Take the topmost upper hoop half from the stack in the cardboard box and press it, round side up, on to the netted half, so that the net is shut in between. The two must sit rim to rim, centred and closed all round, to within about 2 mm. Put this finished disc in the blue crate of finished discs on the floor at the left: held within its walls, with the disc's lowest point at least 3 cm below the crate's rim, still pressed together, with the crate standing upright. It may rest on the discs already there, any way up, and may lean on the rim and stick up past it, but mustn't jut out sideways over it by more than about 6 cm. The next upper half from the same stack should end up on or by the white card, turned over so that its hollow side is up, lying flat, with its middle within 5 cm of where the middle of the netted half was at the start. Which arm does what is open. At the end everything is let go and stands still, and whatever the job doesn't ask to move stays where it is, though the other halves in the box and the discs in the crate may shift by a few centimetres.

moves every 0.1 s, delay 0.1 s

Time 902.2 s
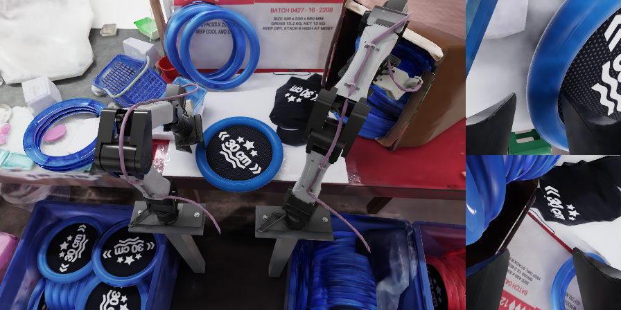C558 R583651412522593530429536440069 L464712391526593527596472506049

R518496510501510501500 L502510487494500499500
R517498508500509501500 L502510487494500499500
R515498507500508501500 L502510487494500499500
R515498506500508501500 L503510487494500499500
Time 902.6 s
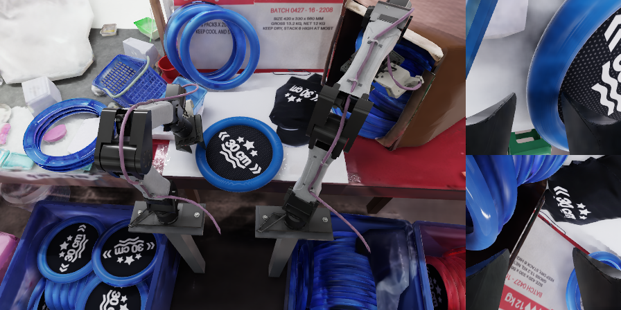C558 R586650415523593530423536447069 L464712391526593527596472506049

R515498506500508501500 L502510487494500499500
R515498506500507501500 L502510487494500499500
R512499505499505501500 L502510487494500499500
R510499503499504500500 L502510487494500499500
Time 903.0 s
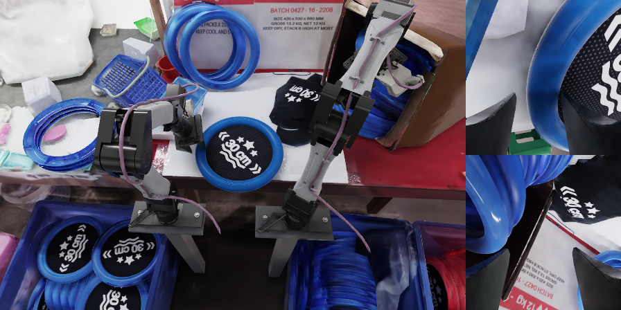C558 R588650416523593529420535452069 L464712391526593527596472506049

R508500502 L502510487494500499500
R508500502 L502510487494500499500
R507500502 L502510486494500499500
R507500502 L502510487494500499500
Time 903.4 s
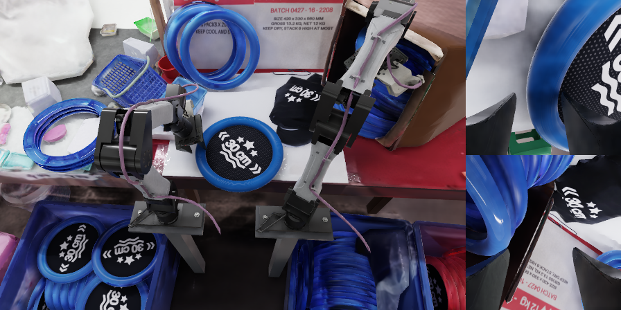C558 R589650417523593528419534453069 L464712391526593527596472506049

R506501501 L502510487494500499500
R504501500 L502510487494500499500
L503510486494500499500
L503510486494500499500
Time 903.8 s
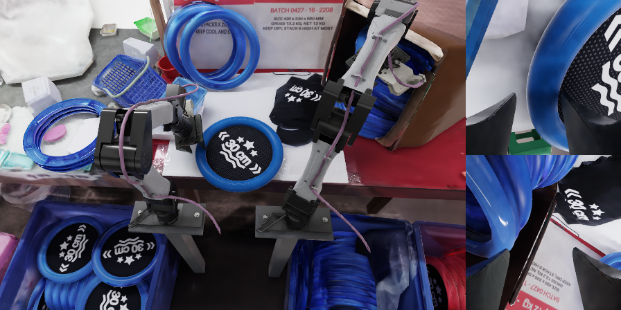C558 R590650417524593527418535454069 L464712391526593527596472506049

L502510487494500499500
L502510486494500499500
L502510486494500499500
R511503506 L504505483495498500500
R523505512 L506499479496495500500
R526508515 L508497474497490500500
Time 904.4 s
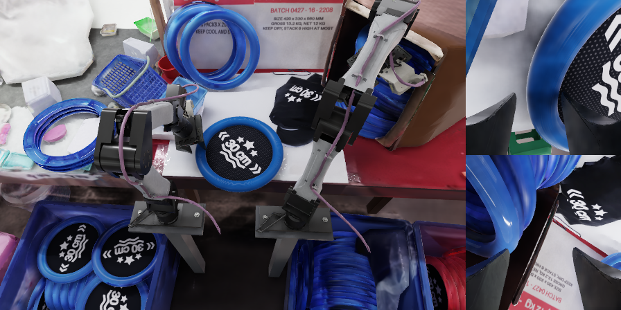C558 R593650418525593528418535455069 L464712390525593526596472507049

R521509514 L508493477500485500500
R514506513500497501500 L507492481502481500500
R511503512501496501500 L506496479500477500500
R506506510501496501500 L506499479499476500500
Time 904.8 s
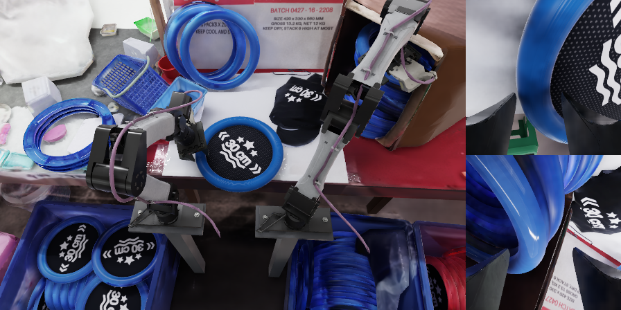C558 R601653422525593526417535456069 L467711382522593528594472518049

R502510507501496501500 L505501482499477500500
R498509506501497501500 L503500488500481500500
R496513503500497502500 L501501492500485501500
R494513501500497503500 L500502494500489501500
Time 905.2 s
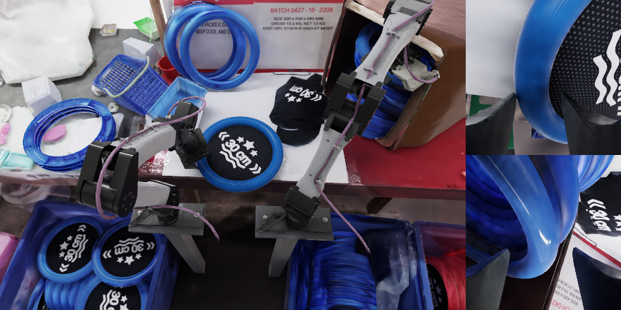C558 R604654425526593527418536456069 L469711377516594531589473536049

R493512501500497502500 L500503494500491501500
R493508500501498502500 L500503494501493500500
R492503499 L500504496501495500500
R492497498502498501500 L500505499501497500500
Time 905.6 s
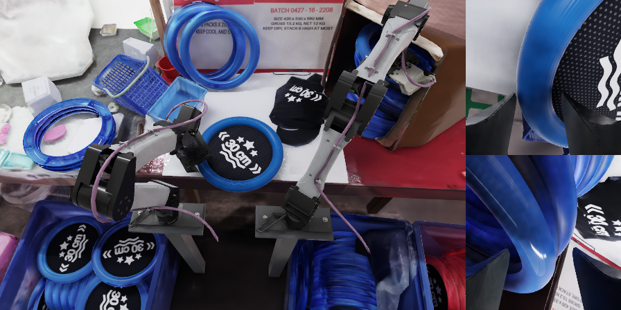C558 R604660426524594525417534455069 L470713375513594531586474543049

R492495498502498501500 L500504500
R492495498502498501500 L500503499
R492495498502498501500 L499503498
R492495498502498501500 L499502499
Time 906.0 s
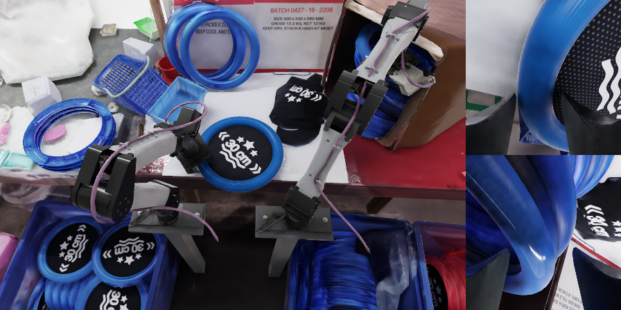C558 R604660425524594525417533455069 L470714375513594532585473544049

R493495499 L499502498
R495495499 L500501499
R497496500
R498498501
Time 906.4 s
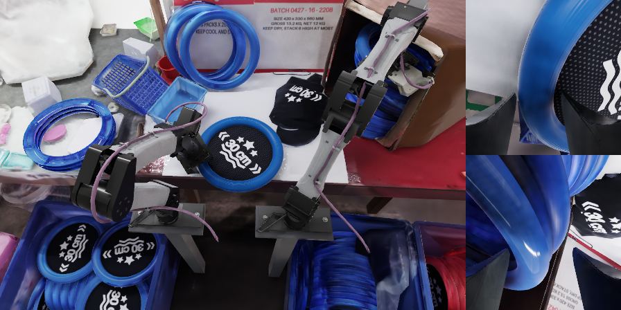C558 R603659425523594527417533455069 L470714375513594532585473545049

hold
hold
hold
R500500500500499499460 L500500499500500500460
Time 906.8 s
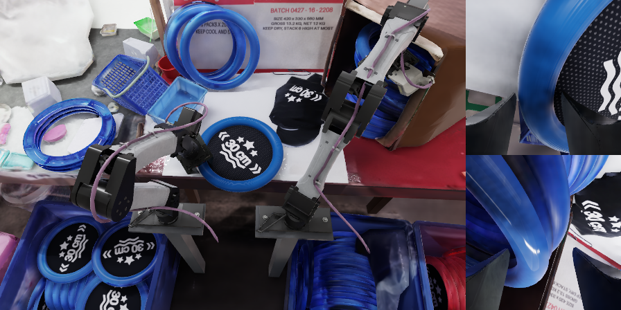C558 R602659425523593527418533454069 L470714375513594532585473545049

R500500500500500499460 L500500500500500500460
R500501499499500500460 L500500500500500500464
R500502499499500500464 L500500500500500500464
R500501499499500500464 L500500500500500500464
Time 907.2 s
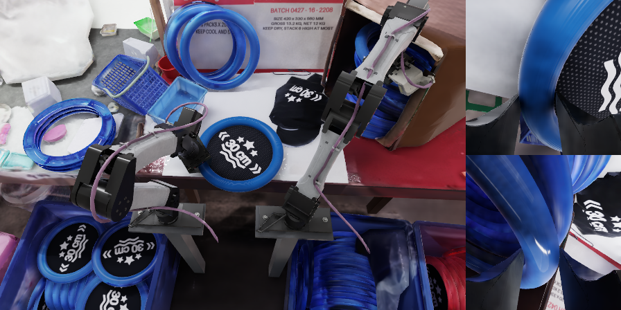C558 R603658425524593528418535454037 L470714375512594532585473545037

R500501499499500500464
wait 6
L500495500
L500489500
R500497500501501499490 L501481501500499500490
R498493501502501497490 L504472505
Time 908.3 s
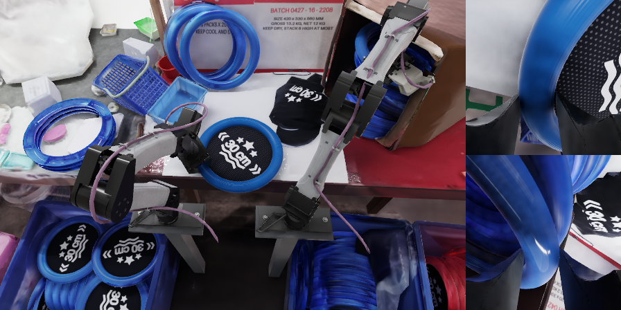C558 R603658425523593528418534454037 L469714373512594531585475545037

R496490500503502496490 L507466508503498499490
R495488499504503496490 L509461512505497498490
R496488500504503497490 L512457516507496496490
R498490501504503498490 L513458518507495495490
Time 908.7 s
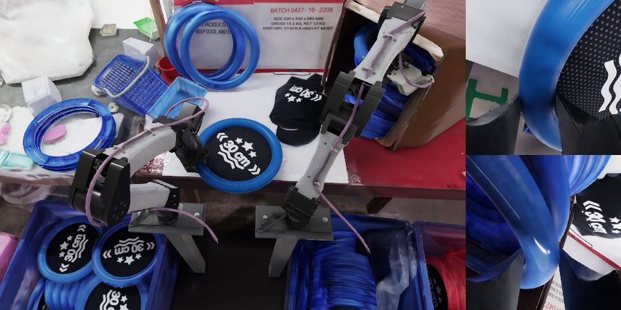C558 R602658425526593528419536454037 L469707371508596527586480547037

R500492501504502498490 L512462515506496495490
R499493501504502498490 L510471512505497496490
R499492501503502499490 L509474511505497496490
R499491501503502499490 L509475510505498496490
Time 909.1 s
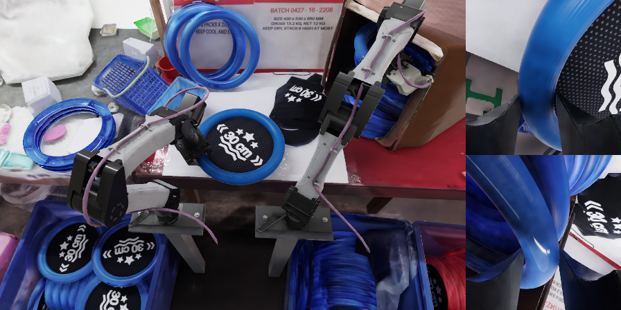C558 R602657425527592528419537455037 L470700373508595529584478550037

R499492502503501499490 L509474511505498496490
R499493501 L509474511505498496490
R500495501 L508475510505498496490
L508476510504498496490
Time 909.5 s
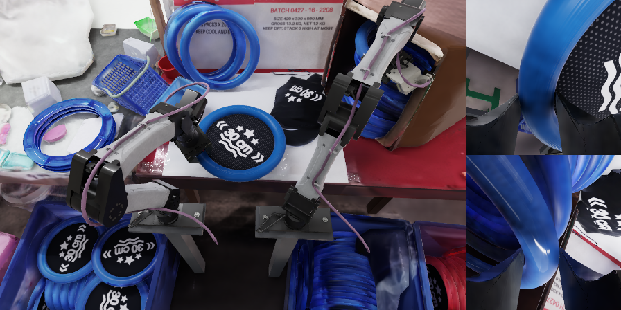C558 R601655425528591531419539457037 L471697374507595529583478551037

R500503501 L508476510504498496490
R500503501 L508479510504499496490
R500503501 L508483509504499496490
R500503501 L507486507503499497490
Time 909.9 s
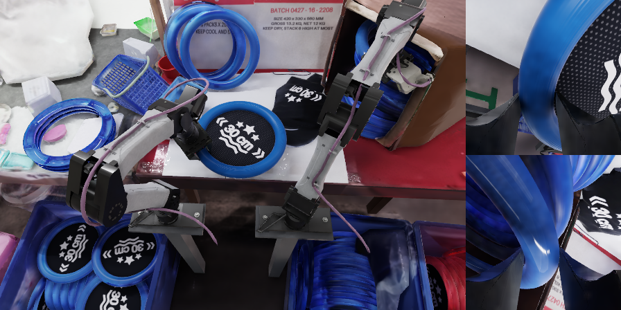C558 R601654425528591531419540457037 L472694375508595530582477552037

R500503501 L506486507503500497490
R500503501 L506486507503500497490
R500503501 L506486508504500497490
R500503501 L505489506503500497490
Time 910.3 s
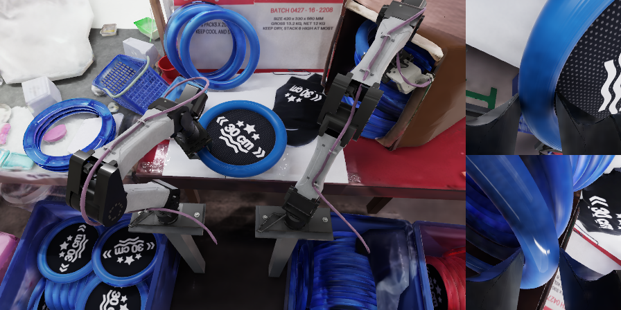C558 R601654425528591531419540457037 L472693375508595531582476552037

R500503501 L503494503
R500503500 L502496501
R500503500 L502497500
R500503500 L501498500
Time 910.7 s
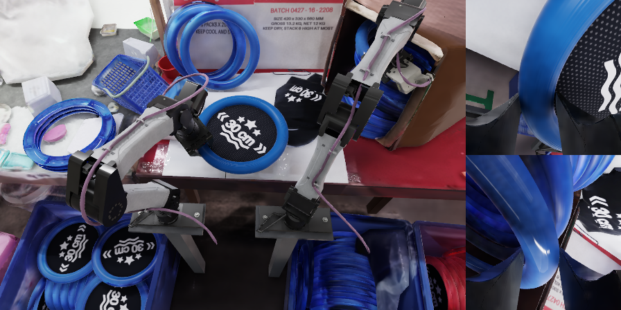C558 R601655425528591531419540457037 L473691377509594533582474551037

hold
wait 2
R493500494502498501490 L493493510500498499490
R486498488505496502490 L485486521500497499490
R478491482507494503490 L479482530500497499490
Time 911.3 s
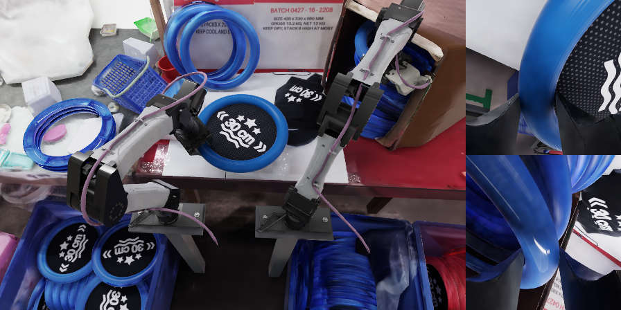C558 R601657425527591531419539457037 L472689378510594533580473553037

R480482484508494502490 L483489523
R479483483508493502490 L483490520498502501490
R480486482508493502490 L480489520497502500490
R477487478508492502490 L476485526498500500490
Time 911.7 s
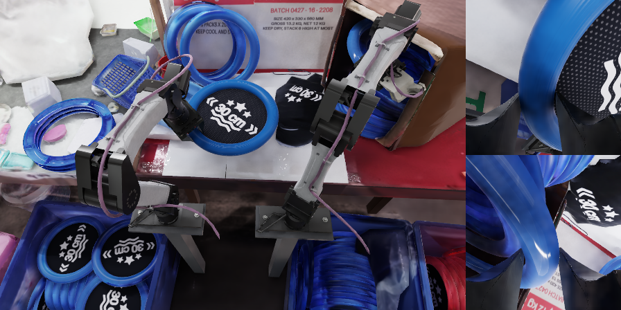C558 R594656420523590537420539455037 L465683387508594534577472558037

R474484476509491501490 L471485523499499500490
R471485474509489500490 L468486518499498499490
R476487478507490500490 L473491512499498499490
R475488478507489499490 L471493504499498499490
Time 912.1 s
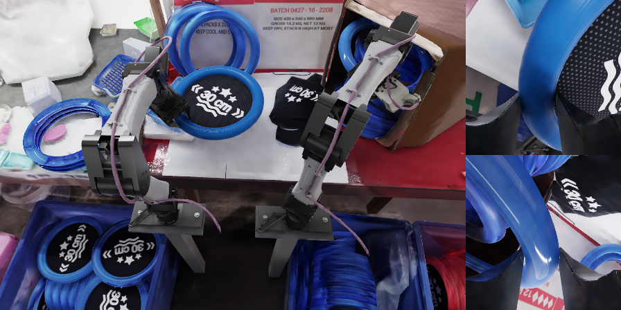C558 R586655413519588544422541452037 L455677395506594534572472563037

R474491476506488498490 L468495497498496499490
R476492477505489498490 L470496495498496499490
R476492478505488497490 L470498491499496499490
R475495476504487496490 L469499484499496499490
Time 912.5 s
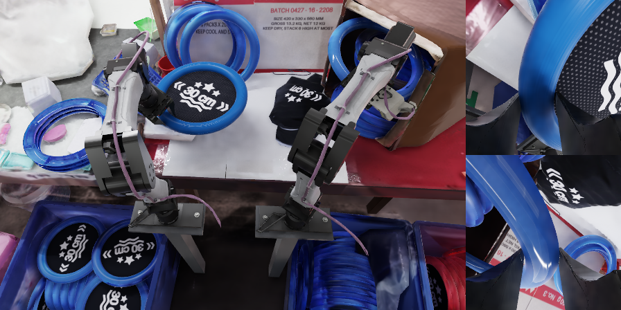C558 R579654405515586549427543447037 L444674395503594534566473570037

R472498474503485496490 L465500479500495499490
R481495481503489496490 L478499485
R482496484503488496490 L480501482501499499490
R481499483503488496490 L478504478499498498490
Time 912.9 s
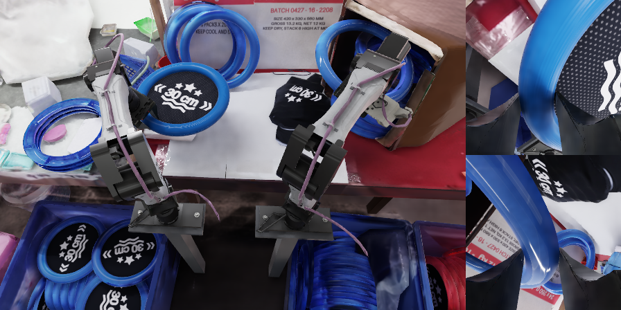C558 R572654399512584553435547440037 L433673391500594534559472576037

R478501480503486495490 L470504473499495499490
R482497484503489495490 L479505479
R486496491504488494490 L480506478499498498490
R487498495504488493490 L478507476499497498490
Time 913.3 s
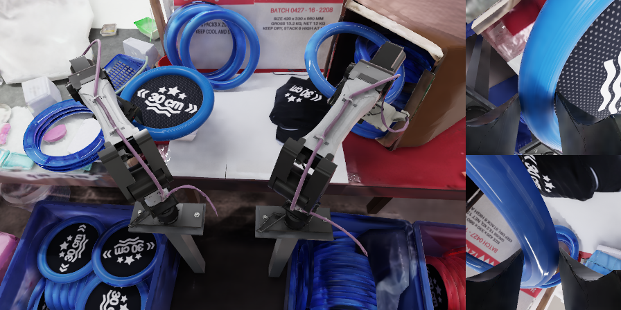C558 R567655394511583555444551435037 L423672384496594534553473581037

R487499497504486492490 L472507472500495498490
R489496498504488493490 L481506479500498498490
R489495501505488492490 L483507478500498498490
R489495504506487491490 L481508475500497497490
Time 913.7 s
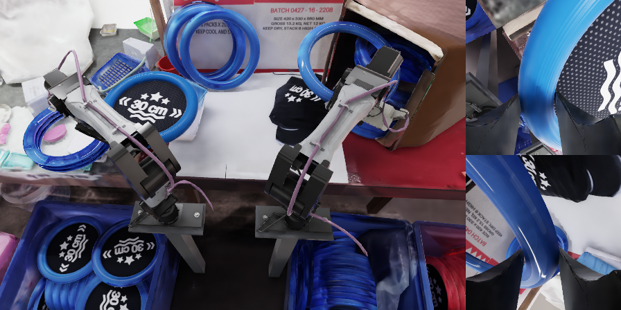C558 R565655393511581558454556431037 L413672377493594534545473585037

R489495505506485490490 L475509470500495497490
R491495503504488492490 L484508479500498497490
R490496503504488492490 L486510479500499497490
R490496504505487491490 L484510475501497497490
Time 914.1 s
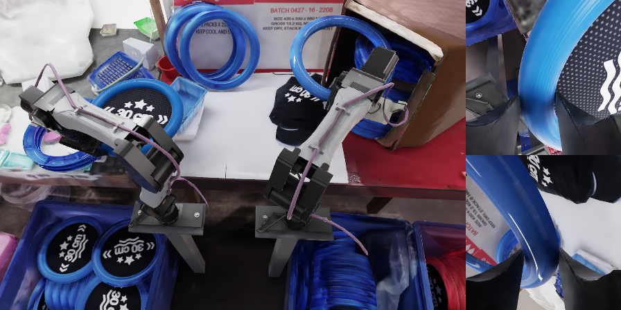C558 R563655395512577562466562429037 L405673368489594533537473589037

R489495505506486490490 L480511468501495497490
R491495503505488492490 L487511478501498496490
R490496503504488492490 L489511478501499496490
R489495504505487491490 L488512474502498496490
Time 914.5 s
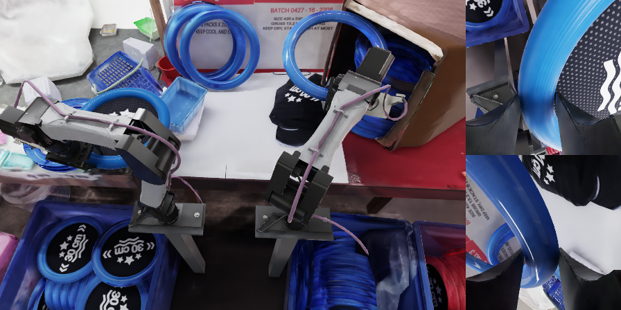C558 R562655397512574566478567429037 L398674358486594531528474592037

R488495506506485489490 L485513467502495497490
R490495503505487492490 L490511476502498497490
R490496502504487492490 L489511477502498498490
R490496504505487491490 L486511474503497498490
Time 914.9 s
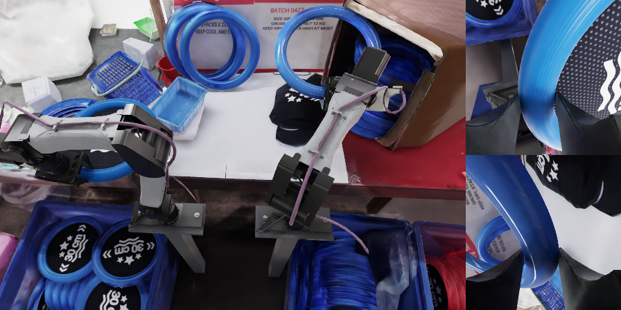C558 R561655399511571570492571430037 L393677348485594529520474595037

R489495505506486490490 L482512467503495499490
R490495503505488492490 L486510476503497499490
R490495502505488492490 L486510476503498500490
R490495503505487491490 L484510473503497500490
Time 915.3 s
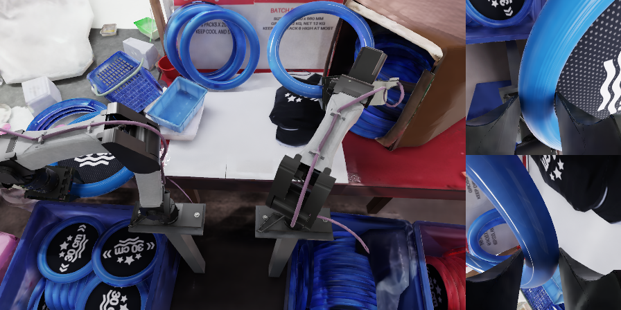C558 R559655401510567574505574432037 L388679338483595528511474596037

R488495504506485490490 L481512466503494500490
R489495503505487491490 L486510476503497499490
R489496502505487491490 L486510476503497499490
R489495503505487491490 L484510473503496500490
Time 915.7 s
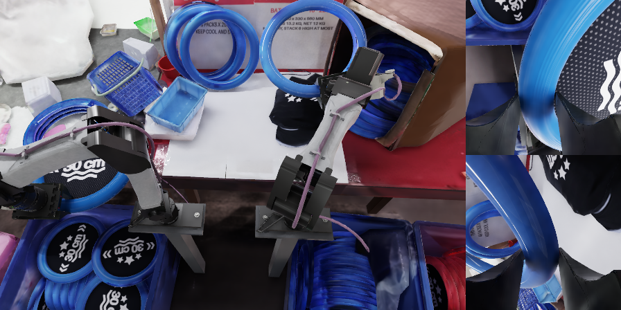C558 R558655402508563577519575436037 L382681327481595526503474596037

R489495504506486490490 L481512466503493500490
R490495503505488492490 L487511475503495499490
R490496503505487491490 L487513476503496499490
R489495504505486490490 L485514473503495500490
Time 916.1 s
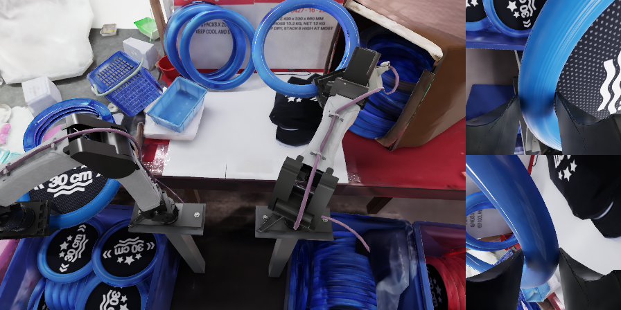C558 R556655404506560580532575442037 L377684317479595524495474596037

R488495504506484489490 L482517466503493500490
R490496502504488492490 L489514478504495499490
R492498500503491496490 L490519481504495499490
R494498500502494498490 L489524479503494499490
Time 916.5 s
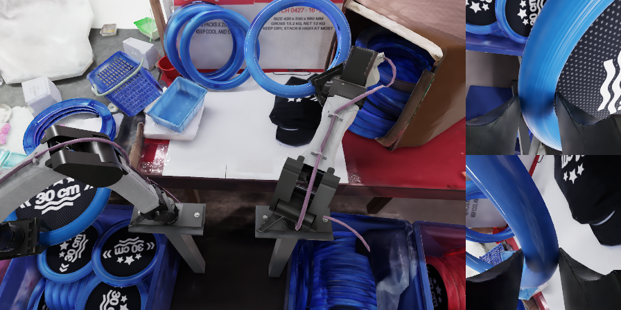C558 R555655406502556583544574449037 L372687307476595522487474596037

R494497499502496499490 L489527478503493499490
R495497499501496500490 L494534482504492498490
R495496500502497500490 L496539485503491497490
R496496500502497500490 L500540489504491496490
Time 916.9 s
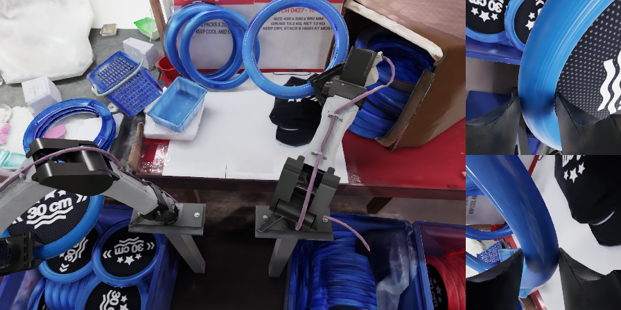C558 R554655406501556583546573450037 L366694299472594519481475595037

R497497500 L510549497505491493490
R498498499 L513555501505491492490
R499498499 L515558503505491492490
L517545505505493492490
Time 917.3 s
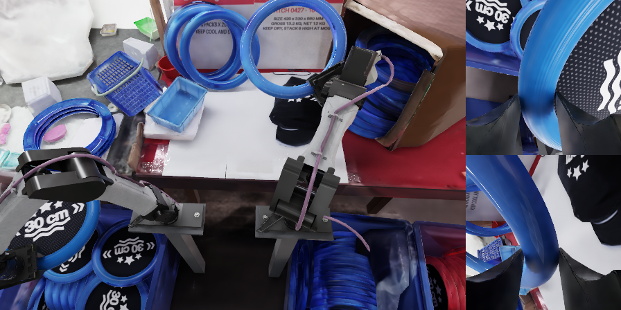C558 R553654406499555584547574452037 L363705295469594516474476593037

L518544506505493492490
L516547506504493493490
L517556506504492492490
L521549509505493491490
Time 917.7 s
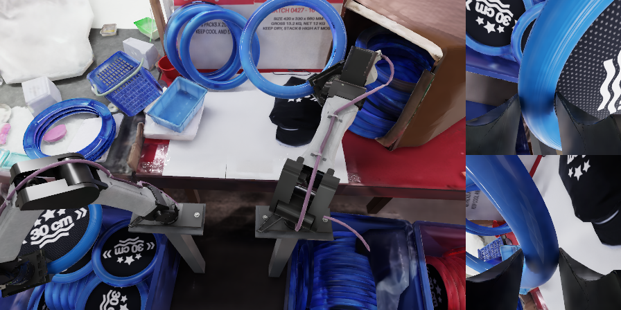C558 R553654406499554584547574453037 L363716294469594514468476592037

L522548508505493491490
L519549507504493493490
L519555507504492493490
L523547509504493491490
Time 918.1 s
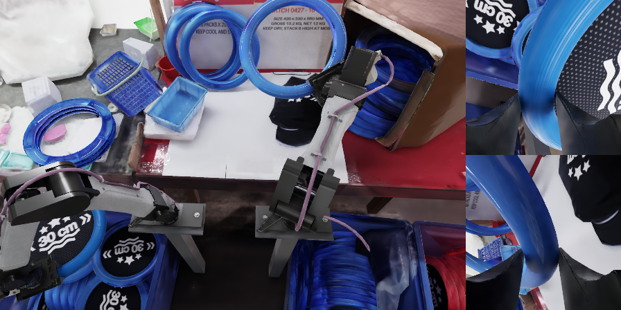C558 R553654406499554584547574453037 L363729293470595512462477590037

L524546510504492491490
L521548508503492493490
L521554508504492493490
L526546511505493491490
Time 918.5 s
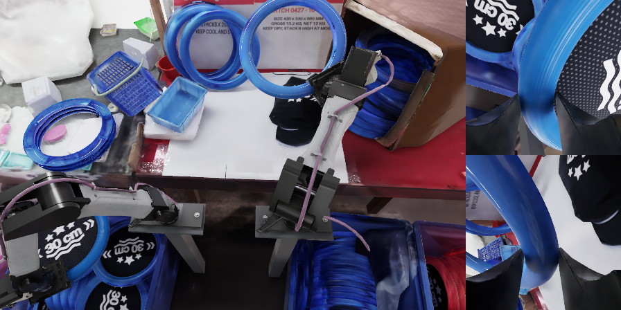C558 R553654406499555584547574452037 L363741293470595509456478587037

L526546511505493491490
L522547509503492493490
L522553508503492493490
L526544511504493492490
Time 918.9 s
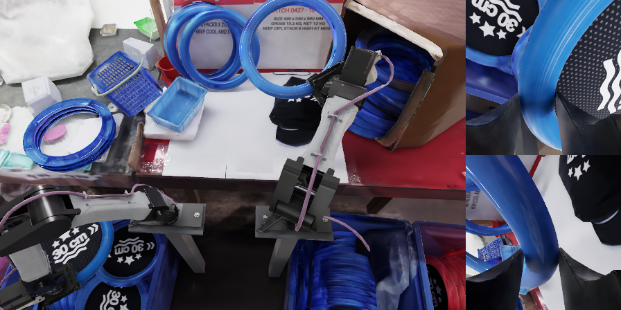C558 R553654406499555584547574452037 L364753292471596507451479584037

L526544511504493492490
L521545508503492494490
L522551508503492493490
L522542508503493493490
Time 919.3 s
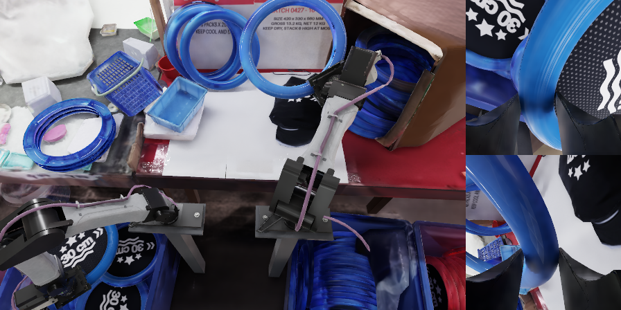C558 R553654406499554584547574453037 L366766293474596506445480581037

L518540505502493495490
L514541502501492496490
L515546503501492495490
L520540506502493494490
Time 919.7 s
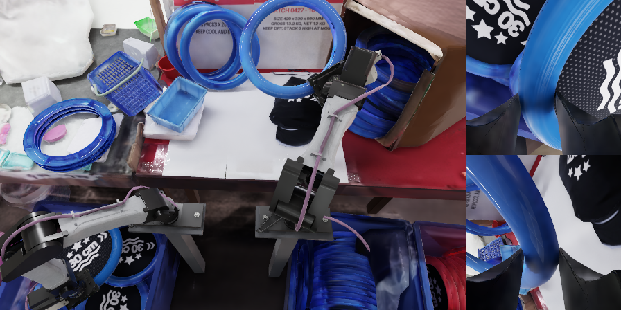C558 R553654406499554584547574453037 L367778293475597504440481578037

L520535507502494494490
L517531505502494495490
L515529504501495496490
L517526506502495496490
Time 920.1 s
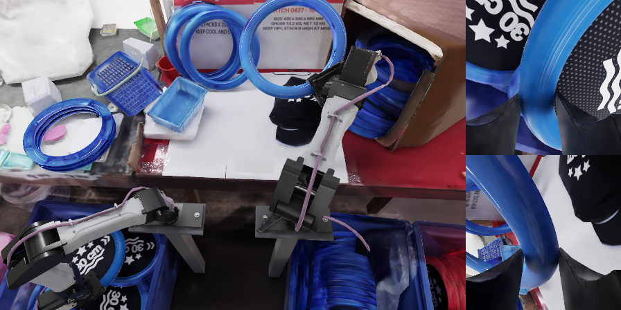C558 R553654406499554584547574453037 L368788293477597503435482574037

L519523507502496496490
L518520507502496496490
L517518506502497496490
L517517506502497496490
